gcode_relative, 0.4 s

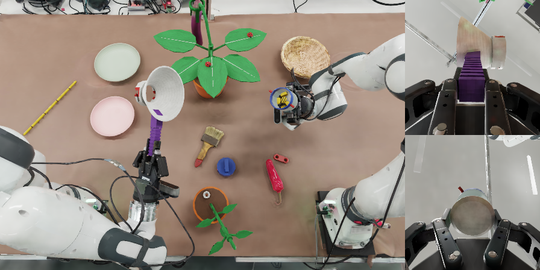R 279 -234 374, -27 56 78, -95 0 -32, 65. L 149 173 347, 90 -17 41, 37 79 -49, 23. Camera -84 17 1053, 35 1 -94, 0 -100 -1

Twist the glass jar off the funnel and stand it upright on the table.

T1 G91 G1 X0.1 Y-0.3 Z-0.6 A0.0 B0.0 C0.0 S24.4
T2 G91 G1 X7.8 Y25.3 Z-21.9 A13.1 B1.6 C9.2 S0.2
